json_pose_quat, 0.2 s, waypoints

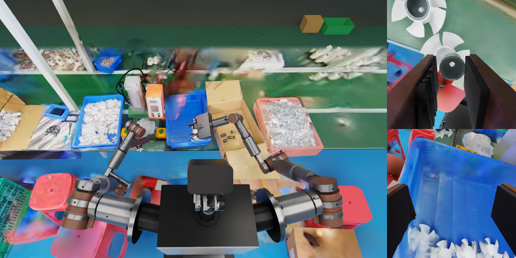R 533 48 161, 10 81 -58, 95 10 30, 58. L 488 384 47, 10 3 -99, 34 -94 1, 19. Camera -189 49 1273, 55 -1 -84, -1 -100 1
{"right": {"position": [0.533, 0.048, 0.161], "rotation": [0.232, -0.544, -0.703, -0.395], "gripper": 0.058}, "left": {"position": [0.488, 0.384, 0.047], "rotation": [0.006, -0.983, -0.174, -0.052], "gripper": 0.019}}

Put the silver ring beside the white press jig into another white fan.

{"right": {"rotation": [0.226, -0.543, -0.706, -0.394]}, "left": {"position": [0.488, 0.390, 0.043], "rotation": [0.006, -0.985, -0.167, -0.050], "gripper": 0.012}}
